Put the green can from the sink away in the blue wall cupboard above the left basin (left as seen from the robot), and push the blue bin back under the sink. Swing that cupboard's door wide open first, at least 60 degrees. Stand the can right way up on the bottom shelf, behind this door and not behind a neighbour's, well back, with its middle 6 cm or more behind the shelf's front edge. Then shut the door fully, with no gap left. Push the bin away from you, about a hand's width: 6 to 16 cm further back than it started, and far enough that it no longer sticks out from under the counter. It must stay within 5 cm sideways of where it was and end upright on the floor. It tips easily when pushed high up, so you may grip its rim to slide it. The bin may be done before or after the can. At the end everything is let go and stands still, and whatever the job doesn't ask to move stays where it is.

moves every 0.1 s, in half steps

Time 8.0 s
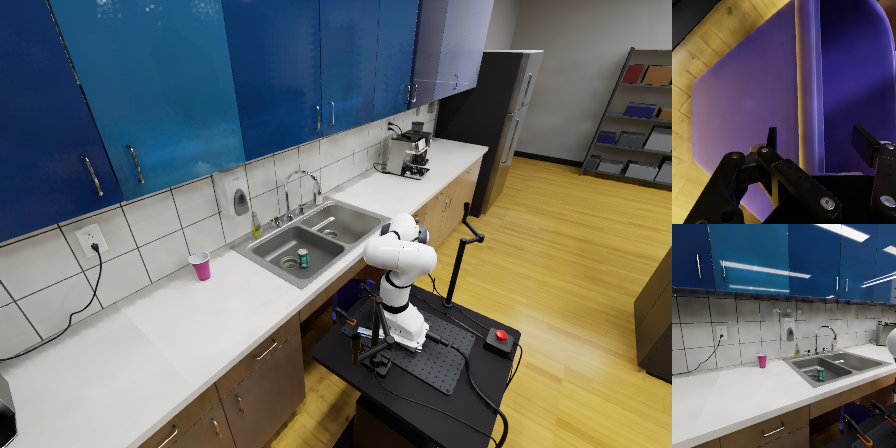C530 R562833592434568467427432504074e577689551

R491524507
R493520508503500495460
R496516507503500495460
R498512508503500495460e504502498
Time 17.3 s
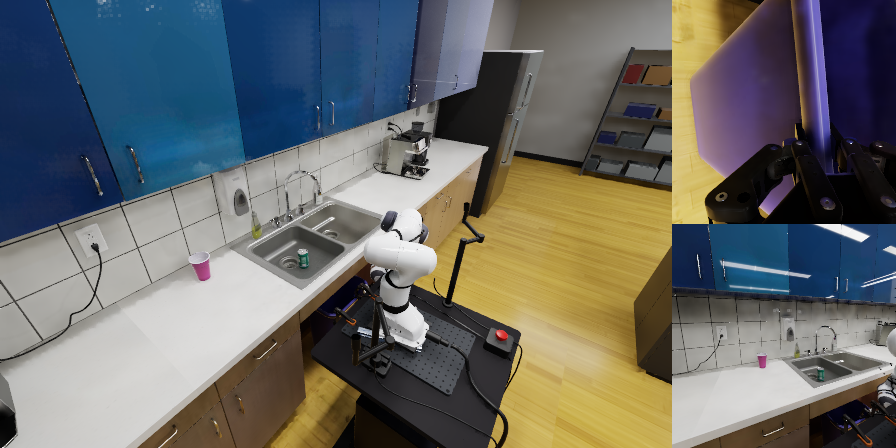C530 R526836597431570518447433553025e577681553

R498496503
R496496502
R496496500
R496496500
R496496500
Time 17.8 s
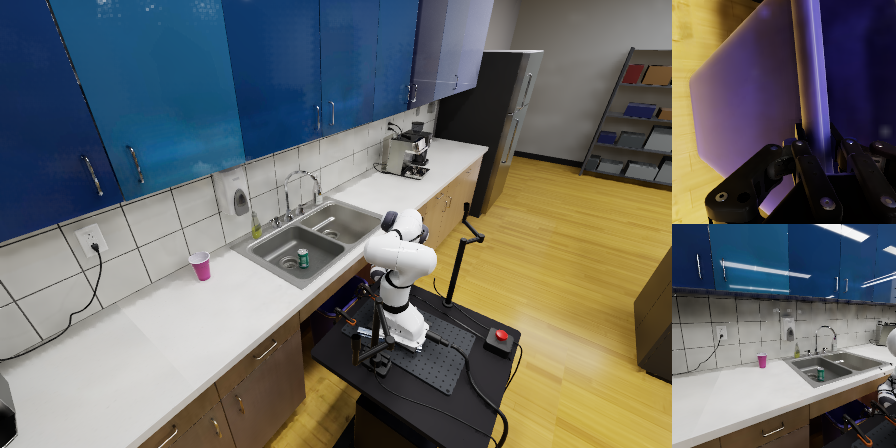C530 R527836597431570519447433553025e578681553

R493496491499500502535
R490494482499500502535
R490494482499500502535
R493498480500498500528
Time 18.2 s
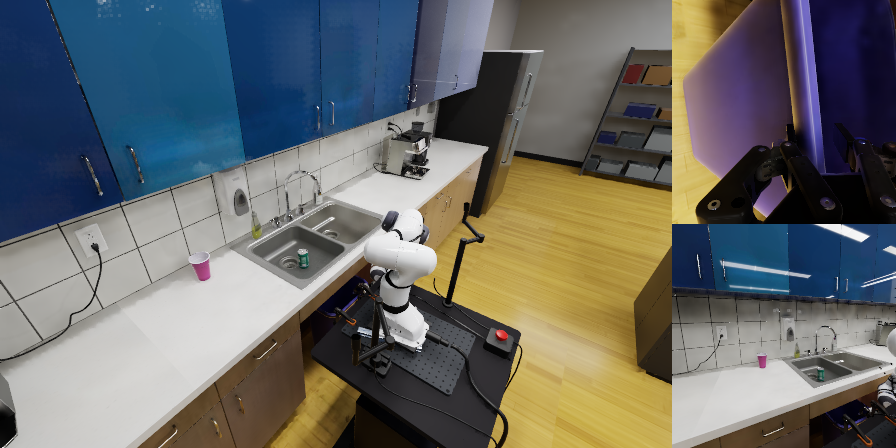C530 R525835598430568521449432553042e578681553

R535476488498488499518
R573452499497480498509
R605424506495474497500
R625402508493474496500
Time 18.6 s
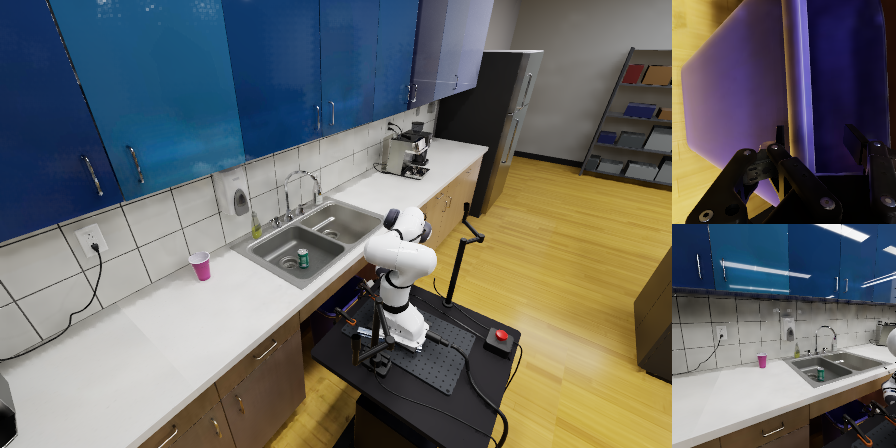C530 R534829604428567519447430547061e581676553

R624384489491478495500
R616374468489482496500
R602368444486486496500
R594362430486490496500
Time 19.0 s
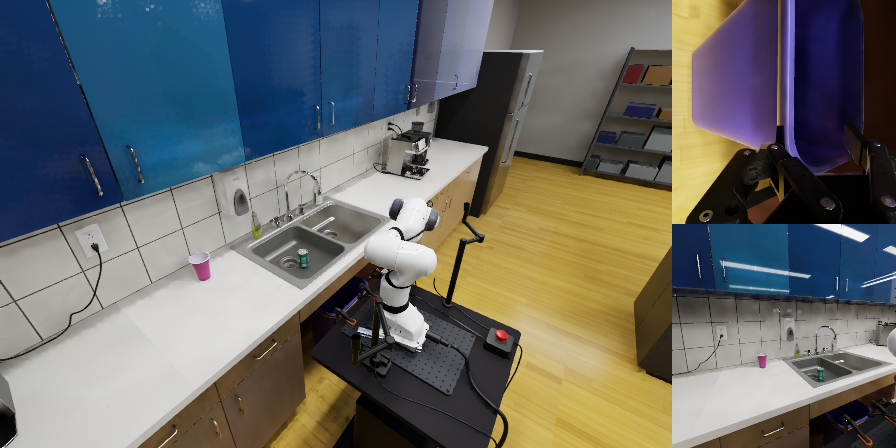C530 R552813608428567516443429542061e586661552

R580352426486494496500
R549388432486494496500
R541382434486496496500e488370477
R527370437486498496500
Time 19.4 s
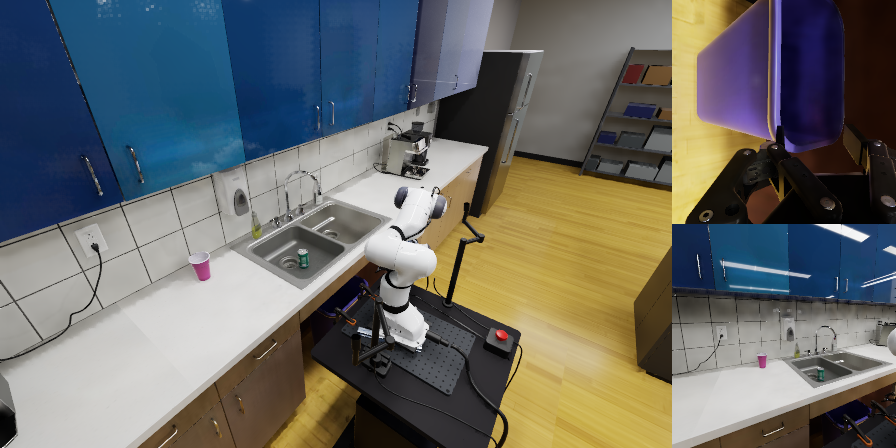C530 R562798605427567516444429542061e590646549

R524352440484500495500
R514332448486502496500
R505368452486502496500
R498364452487502495500
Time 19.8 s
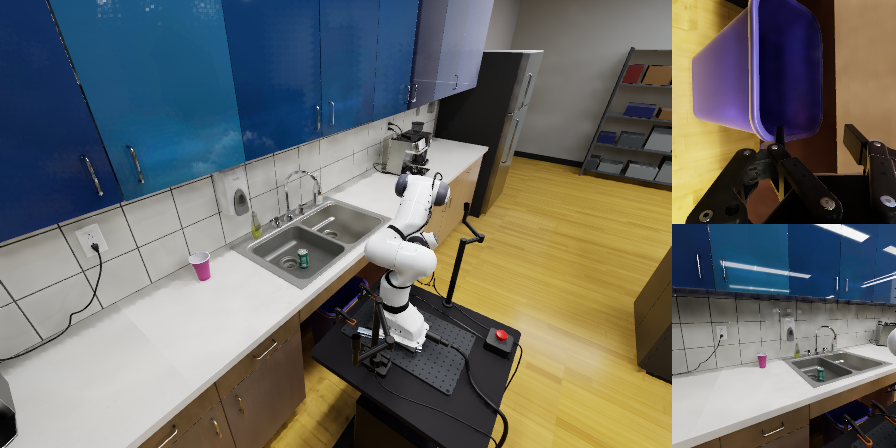C530 R565776605427567517445429544061e587627543

R492362451486504496500
R489348452486506496500
R487334455485508498500
R481326457485508498500
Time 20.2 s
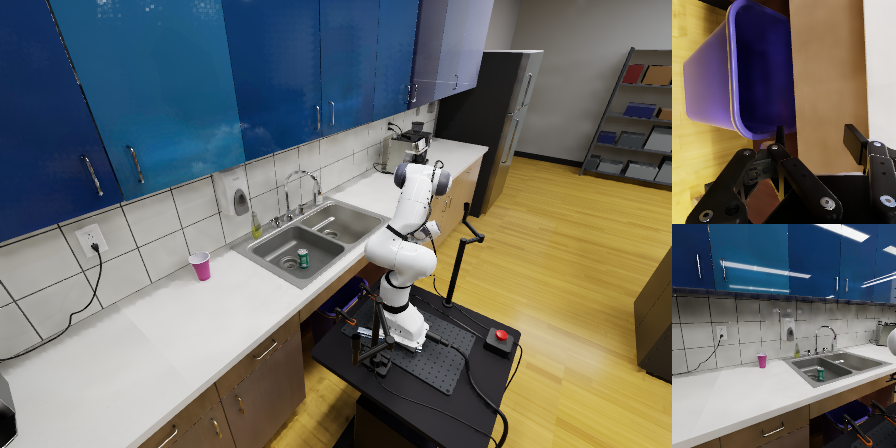C530 R565759605427566519447429546061e584614536

R474324457482510499500
R468326456481512501500
R459330455479514504510
R454334457478516506510
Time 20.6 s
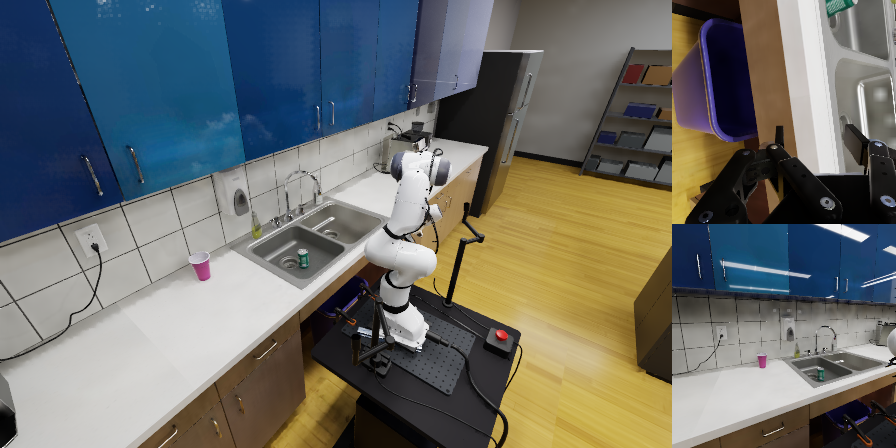C530 R561730605426564521454429553066e576597521

R449340456476518509508
R444342458475520511500
R438346459471522513500
R434348462470524515500
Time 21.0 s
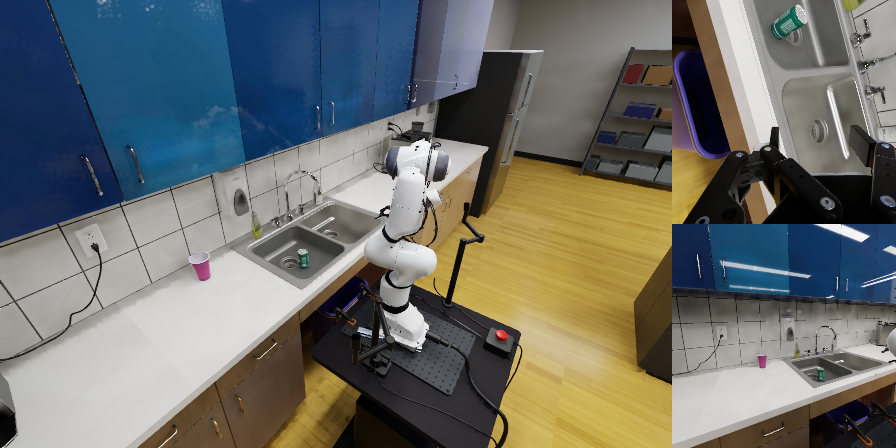C530 R555709605424561523463430561070e570588509

R431352464470524520500
R426354468469526521500
R422354471470528524500
R421356472470530524500
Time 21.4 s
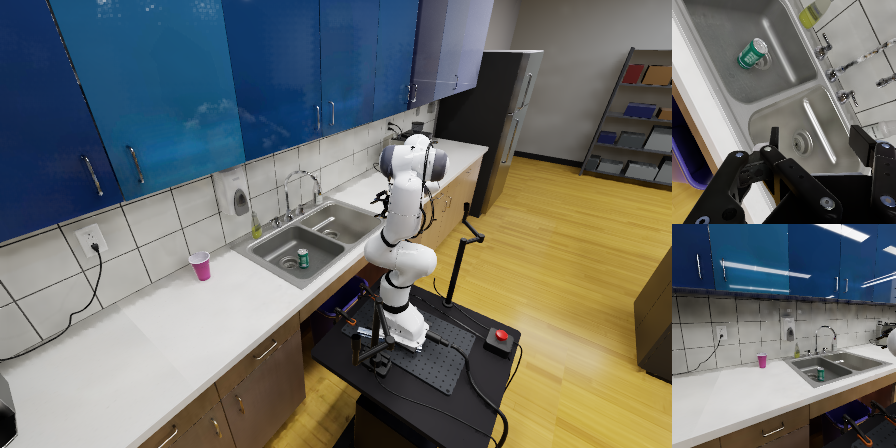C530 R544684605420554526480435573070e562583493

R420356474470530524500
R420356474469530526500
R420356474469530526500
R422358475469530526500
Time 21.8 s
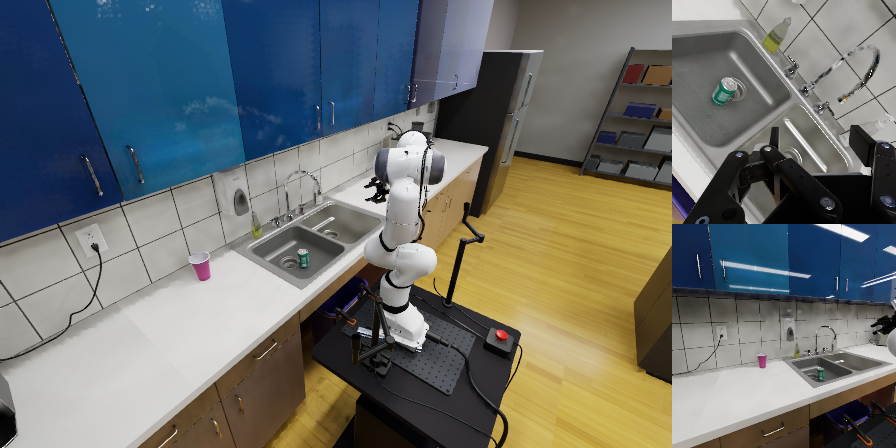C530 R535664606418548531496441581070e557581482

R422360475468530527500
R424360476468530527500
R424362476468530527500
R427362478468530527500
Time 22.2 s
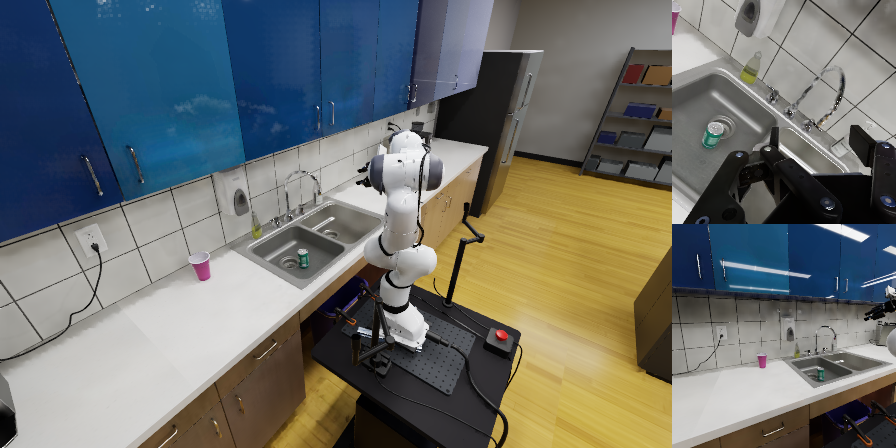C530 R523639605416540537516453587070e551581468

R428360484469532528500
R431358492470532527500
R430358496470532527500
R432358497470532527500
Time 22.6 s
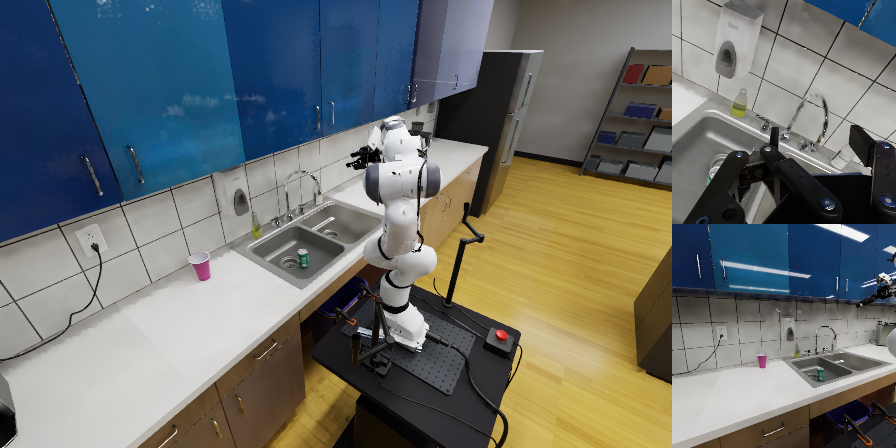C530 R512617604417534544533467588070e547583458

R433358500470532527500
R434356501469532528500
R435356504469530528500
R437354505471530529500
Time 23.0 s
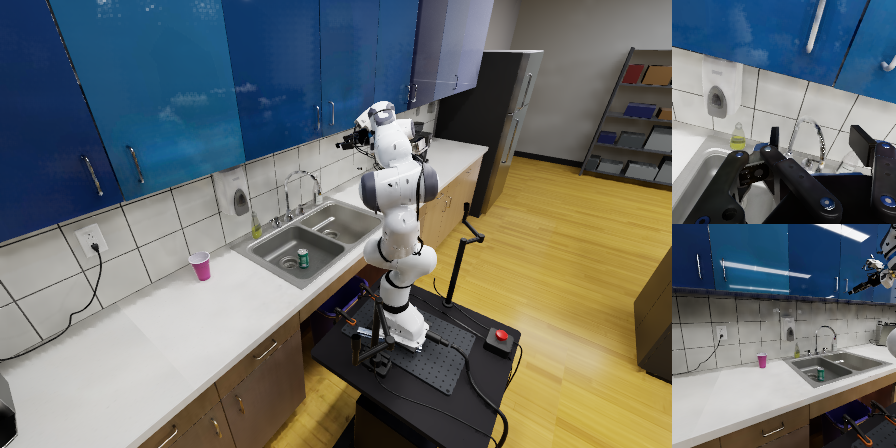C530 R502595604420530552548481586070e543585452

R436354506472530528500
R437352509474530529500
R458396508478522522500e502498504
R482442508485514514500e509496505
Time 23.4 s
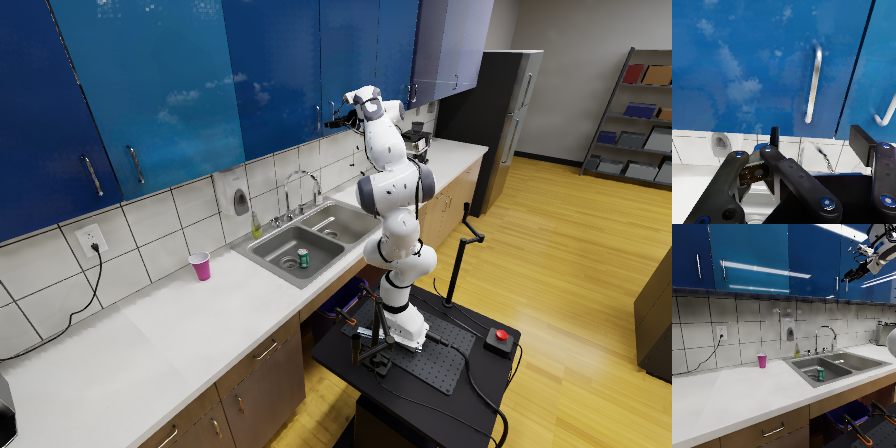C530 R492576604422526558558494581070e541586451

R504480509488510509500
R510500511490508506500
R510504511491506504500
R509502508491504504500
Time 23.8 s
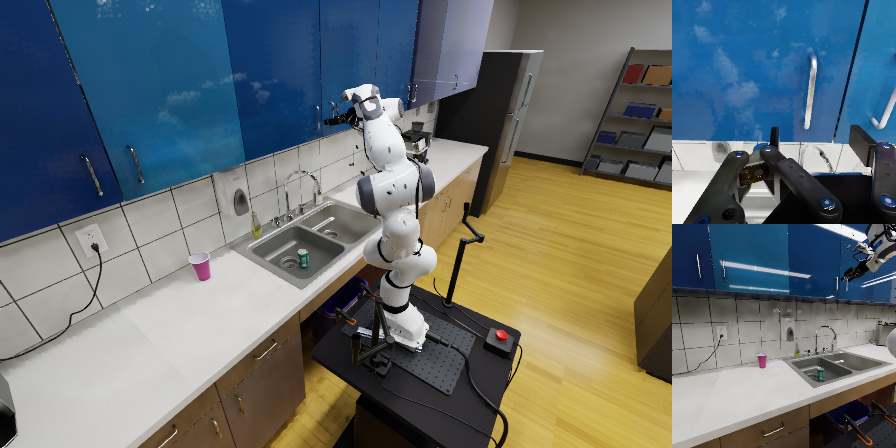C530 R492574605424526559561498579070e542586451

R506500506494504503500
R503498502
hold
hold
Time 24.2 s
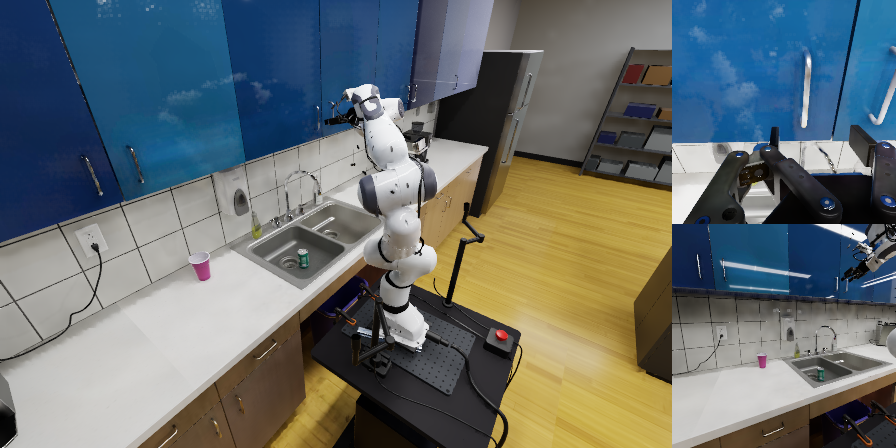C530 R492574606424526560562500579070e543586452

hold
hold
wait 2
R477506519
R457510533
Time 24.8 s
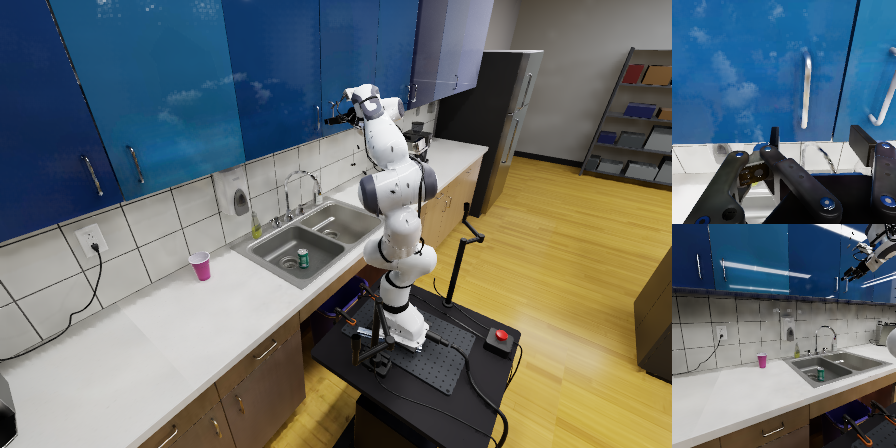C530 R492574606424526560562500578070e543586452

R447512543
R443512546
R450510542
R460506537
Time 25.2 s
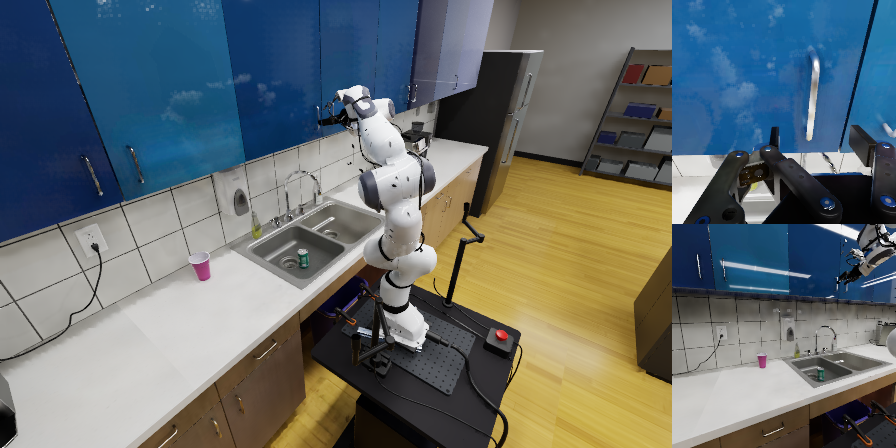C530 R485576611424527560562500578070e543584457

R466502531
R471500525
R476500521
R478500517
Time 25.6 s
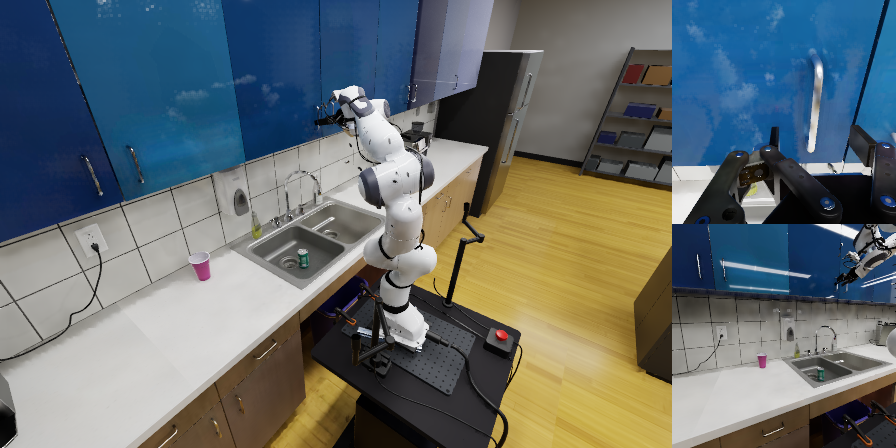C530 R481577615424526559562501579070e543583462

R484500516
R485502514
R484502516
R486504512
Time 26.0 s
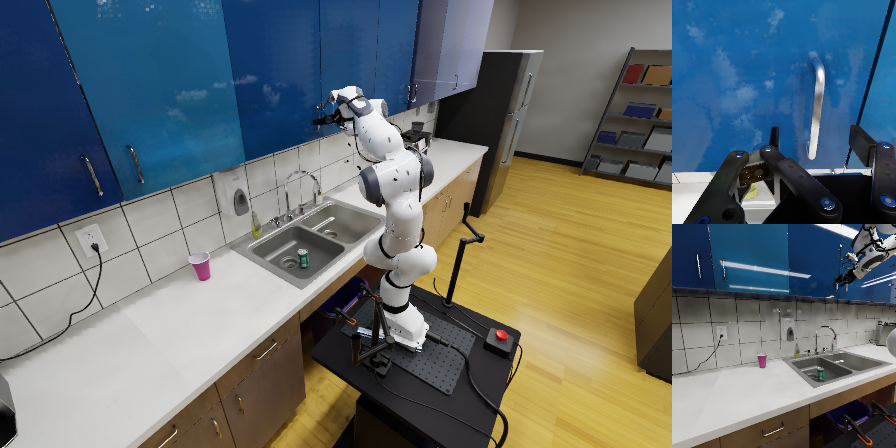C530 R479577616424526559562501579070e543583463

R488502509500500500460
R491502507501500498460
R495500504501500498460
R495500504501500498460
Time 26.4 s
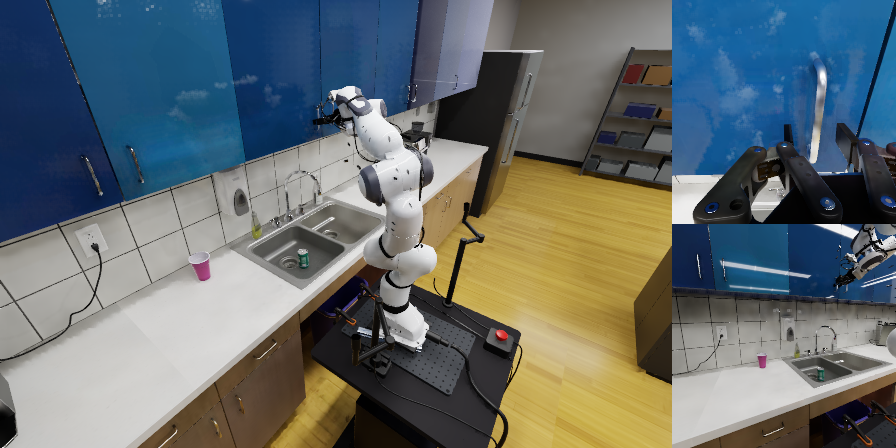C530 R478577617424526559561501579042e544583465

R498502503501500498460
R498502503500500500463
R501502503500500500473
R502502504500500500483
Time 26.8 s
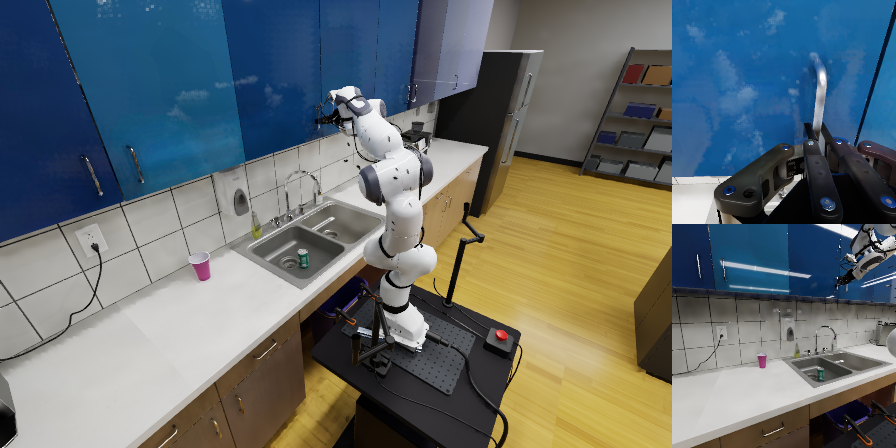C530 R478577618424526559562501579009e543583465

R500500500500500500491
R501500498500500500491
R501500498500500500491
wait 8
R520500477500496500491
R542500455
R561500436500492500491
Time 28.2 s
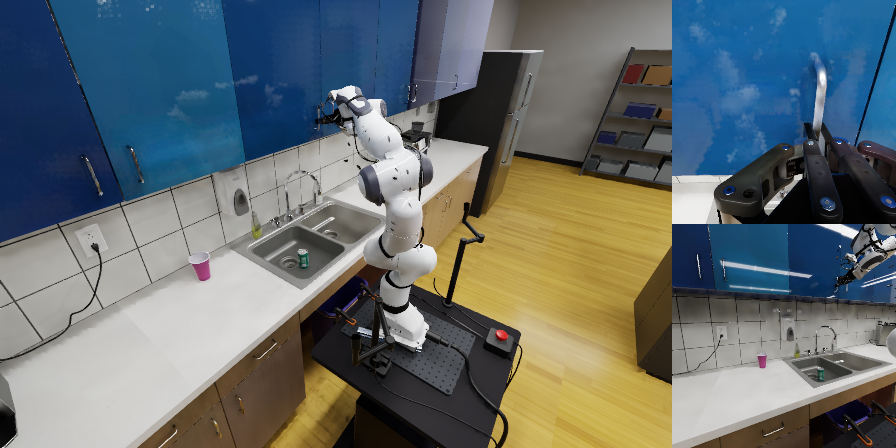C530 R479577617423527558561501579009e543583464

R576500415502492501491
R583500402503492499491
R583500398504492500491
R579500393504492500491
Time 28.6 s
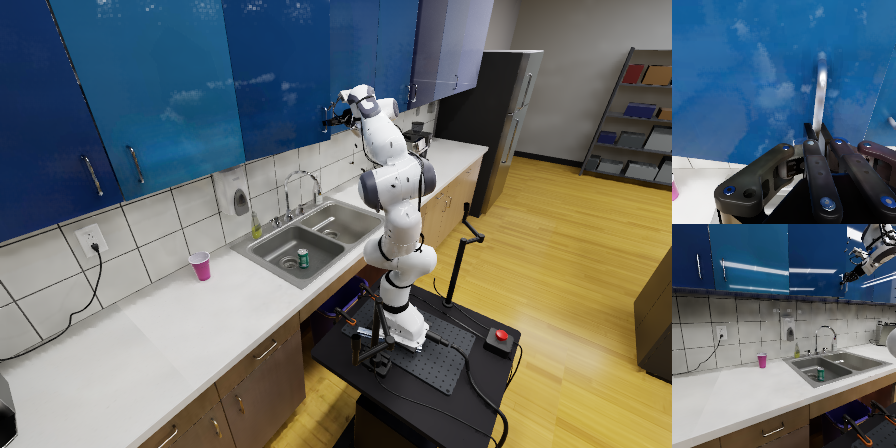C530 R487577608421528555558501582009e543584457

R575500391505492503491
R571502391505492503491
R567502386505492503491
R562502383505490503491
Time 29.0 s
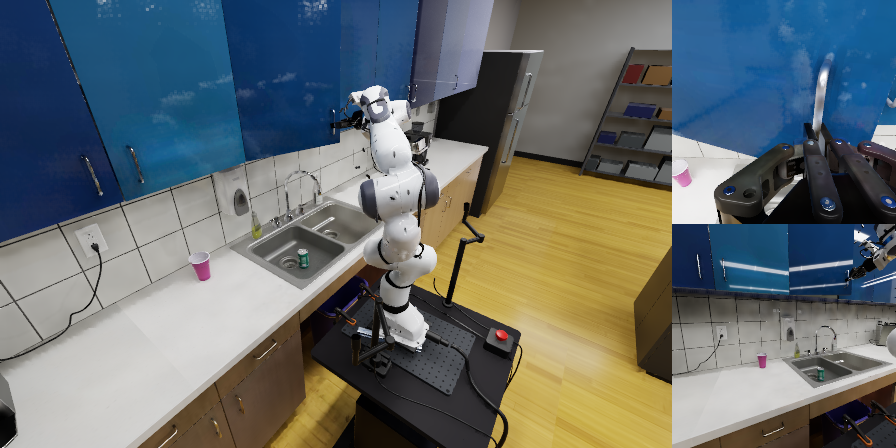C530 R495577596420528553555502583009e543588446

R557502383505490503491
R552502380505490503491
R548502378505488503491
R544502377505488503491
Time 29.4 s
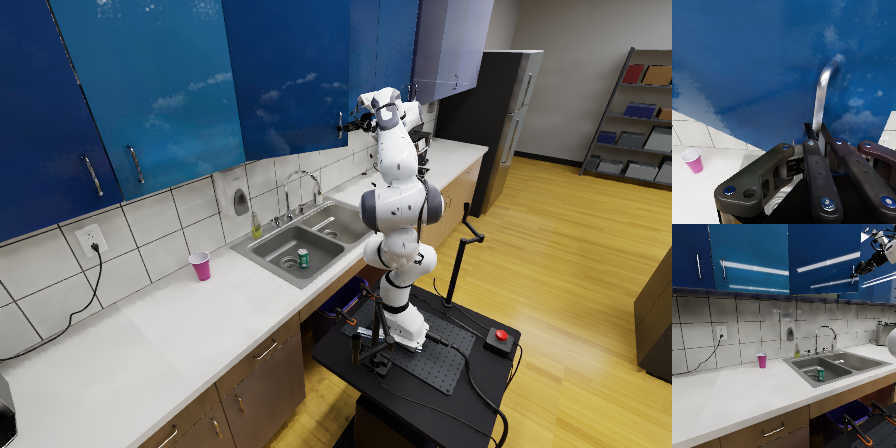C530 R503577582418528550552500585009e543593435

R539502374504488505491
R535502372501488505492
R531502372501488505492
R526502369501488505492
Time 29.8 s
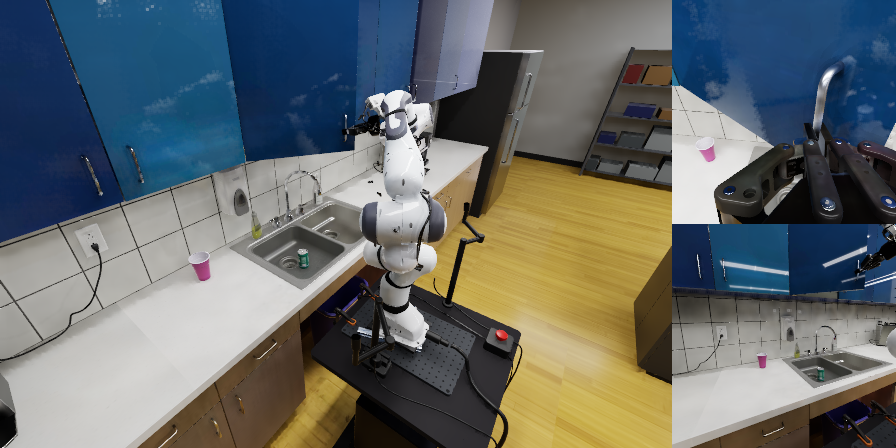C530 R508577568417529547549499587009e543600426

R521502369500488507492
R517502368500486507491
R510502397500488507516
R505502424502490508516
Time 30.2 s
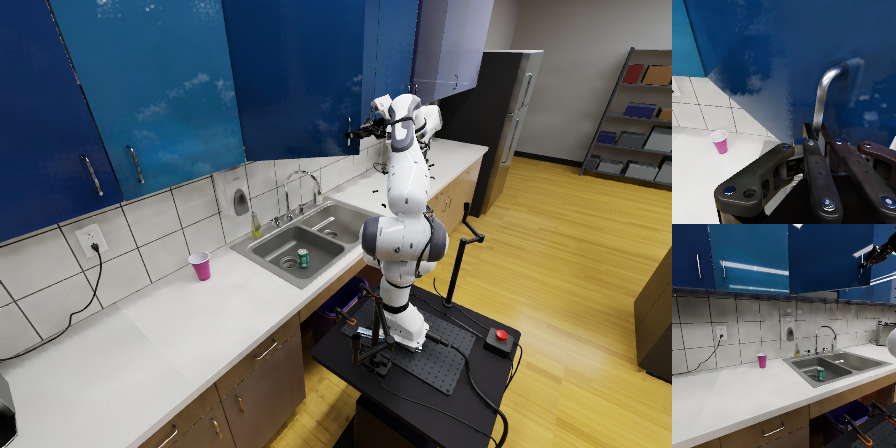C530 R510577555416529545547499588013e543606418

R501502452502492508516
R499506467500492507508
R499510474498492508500
R500510477498492508500
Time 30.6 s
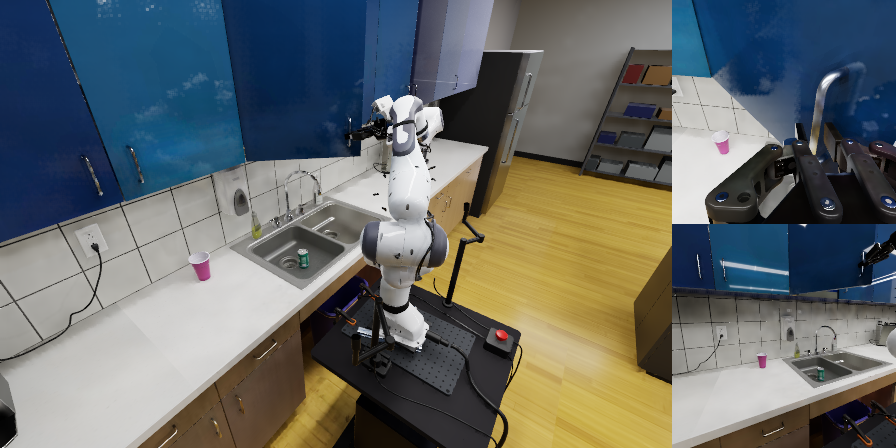C530 R510577553415528545547498588025e543609416

R501506478499492506500
R501502482500494504500
R500498488
R499498495
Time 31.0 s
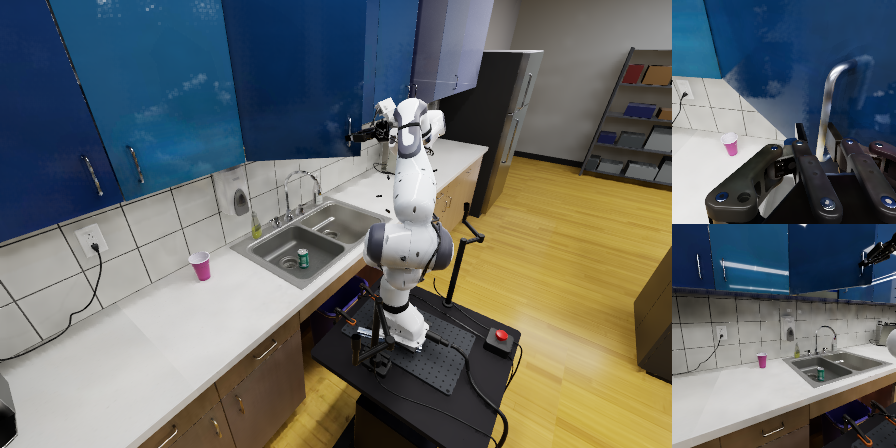C530 R511577550413526542543500590025e546609415

hold
R527500493500492500500
R556500484500484500500
R583500477501478498500
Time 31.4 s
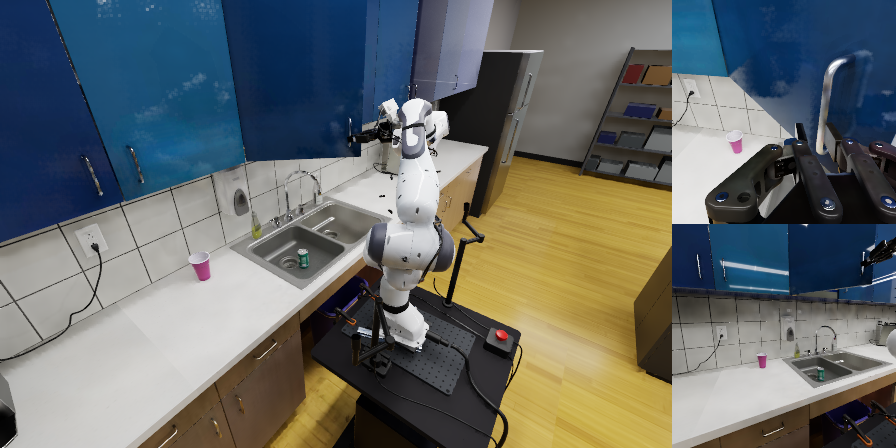C530 R514578547411526539540501592025e548609415

R575496486503480499500
R573494515502474497500
R572494540502468497500
R573494557501464494500
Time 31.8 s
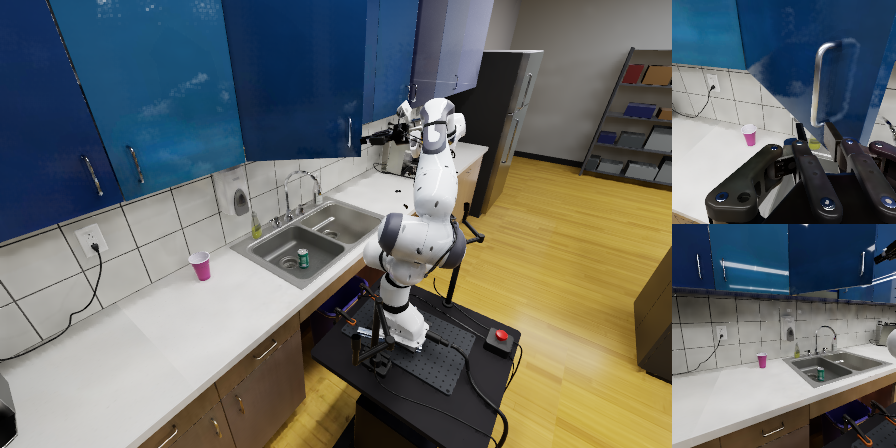C530 R525579544407524528529501596025e556605419

R567496583501464494500
R557496605501464494500
R548498616502464492500
R535498602502472492500
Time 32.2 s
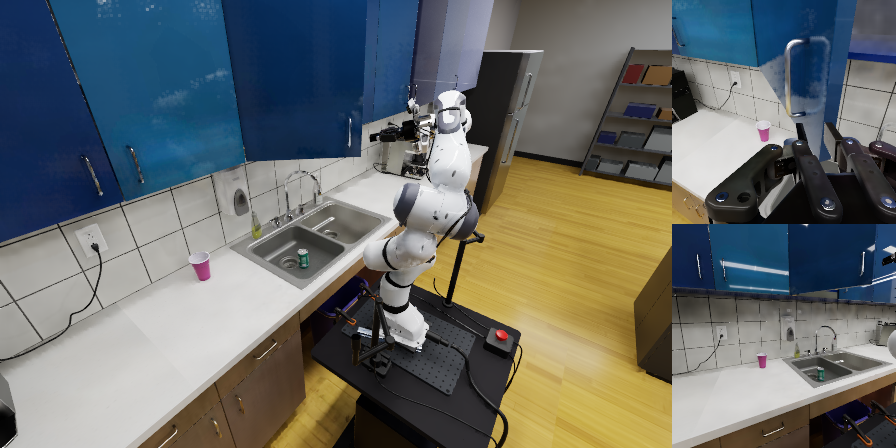C530 R533579554403522512513502599025e566593435

R520502604502470492500
R506502605505466491500
R498500603504464493500
R476500604506462494500
